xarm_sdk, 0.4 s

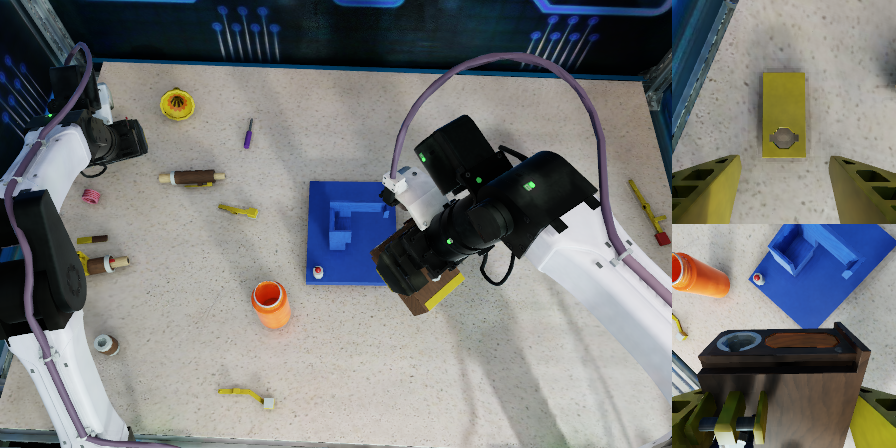R 289 -62 197, 10 32 -94, 68 -71 -17, 76. L 540 440 43, 48 17 -86, 35 -94 1, 57. Camera 34 34 826, 43 1 -90, 4 -100 1
right.set_servo_cartesian([288.8, -62.4, 197.0, -169.7, -17.1, 40.5])
right.set_gripper_position(694)
left.set_servo_cartesian([540.1, 440.2, 42.8, 179.6, -30.7, 20.4])
left.set_gripper_position(521)

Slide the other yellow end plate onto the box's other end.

right.set_servo_cartesian([288.6, -62.5, 196.9, -169.7, -17.1, 40.5])
right.set_gripper_position(320)
left.set_servo_cartesian([547.0, 444.0, 13.2, 179.5, -30.3, 20.5])
left.set_gripper_position(525)
